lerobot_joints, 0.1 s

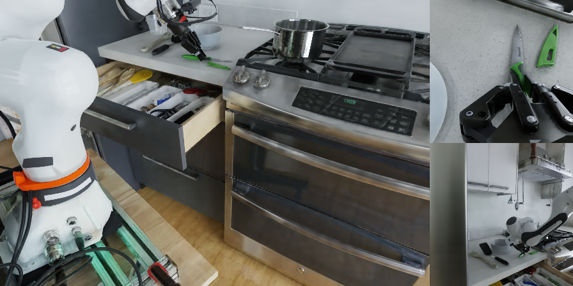R joints 31 30 5 -97 -45 118 -66, 620 281 15, 37 -46 -81, -78 -62 0, 18. Camera -59 -518 363, 55 59 -59, 73 -68 -1
{"j1.pos": 31.4, "j2.pos": 29.6, "j3.pos": 5.0, "j4.pos": -96.8, "j5.pos": -45.5, "j6.pos": 118.3, "j7.pos": -65.9, "grip.pos": 19}

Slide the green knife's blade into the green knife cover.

{"j1.pos": 33.2, "j2.pos": 30.0, "j3.pos": 6.1, "j4.pos": -92.9, "j5.pos": -43.0, "j6.pos": 112.0, "j7.pos": -64.0, "grip.pos": 0}
